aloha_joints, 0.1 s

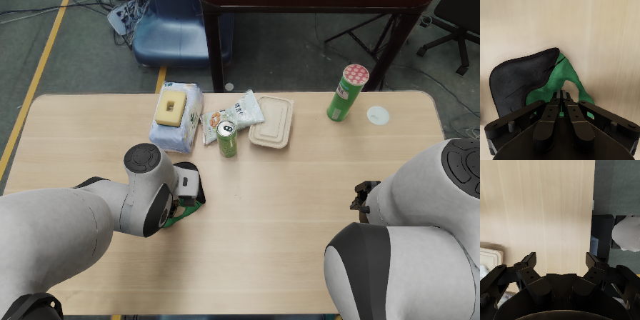R joints 1 -41 -1 -153 -1 112 45, 332 -251 313, 1 0 -100, -100 -1 -1, 85. L joints -15 16 4 -144 -1 160 34, 458 164 37, 1 1 -100, -100 0 -1, 1. Camera 220 -37 902, 40 2 -92, 2 -100 -1
[-0.261, 0.278, 0.063, -2.513, -0.013, 2.797, 0.596, 0.02, 0.010, -0.710, -0.011, -2.664, -0.013, 1.961, 0.788, 1.00]

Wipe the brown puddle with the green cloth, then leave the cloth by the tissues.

[-0.268, 0.198, 0.071, -2.522, -0.003, 2.728, 0.590, 0.49, 0.010, -0.710, -0.011, -2.664, -0.013, 1.961, 0.788, 1.00]
